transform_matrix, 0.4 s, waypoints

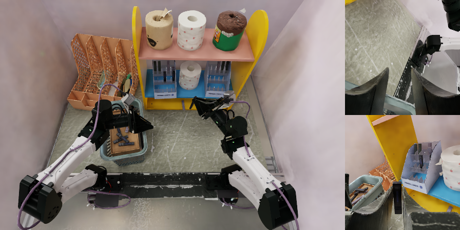R 278 -137 308, 74 60 29, 67 -67 -32, 13. L 198 65 238, 28 -94 -18, -71 -33 62, 35. Camera -178 -8 951, 51 -3 -86, -1 -100 3
right matrix: 0.000 0.671 0.741 0.278 -0.435 -0.667 0.604 -0.137 0.900 -0.323 0.292 0.308; gripper: 0.013
left matrix: 0.644 -0.711 0.282 0.198 0.050 -0.329 -0.943 0.065 0.763 0.622 -0.177 0.238; gripper: 0.035

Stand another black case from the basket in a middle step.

right matrix: -0.139 0.477 0.868 0.330 -0.359 -0.841 0.404 -0.186 0.923 -0.256 0.288 0.309; gripper: 0.000
left matrix: 0.613 -0.681 0.402 0.205 -0.012 -0.517 -0.856 0.091 0.790 0.520 -0.325 0.243
